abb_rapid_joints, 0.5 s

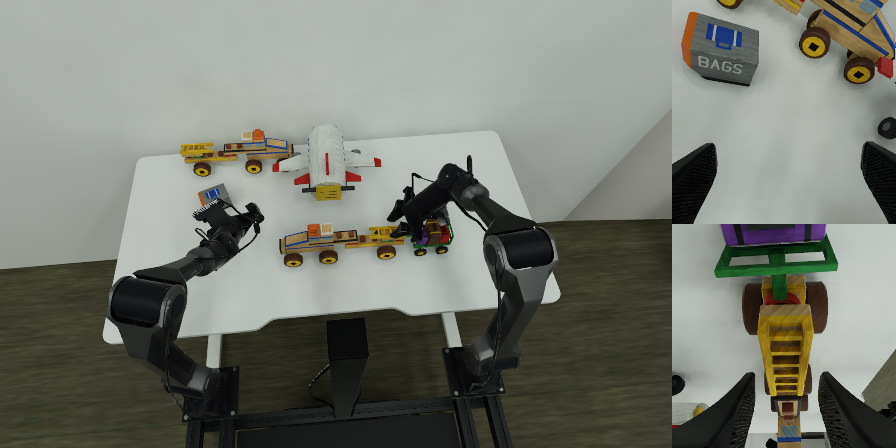R joints 6 107 -70 36 61 78, 344 -161 119, 0 51 -86, -100 2 1, 42. L joints -15 95 -41 -46 -15 6, 408 241 109, 77 -3 -64, 30 -87 40, 98. Camera -145 19 1007, 50 -3 -87, -7 -100 -1
T_ROB_R: MoveAbsJ [5.5,106.6,-70.2,36.5,60.8,77.8], vmax, fine, tool0;
T_ROB_R: g_MoveTo 42.3;
T_ROB_L: MoveAbsJ [-15.2,95.4,-40.9,-46.0,-15.2,6.3], vmax, fine, tool0;
T_ROB_L: g_MoveTo 97.6;

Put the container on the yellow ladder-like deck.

T_ROB_R: g_MoveTo 43.2;
T_ROB_L: MoveAbsJ [-12.6,106.3,-45.9,-52.0,-28.1,21.0], vmax, fine, tool0;
T_ROB_L: g_MoveTo 98.5;
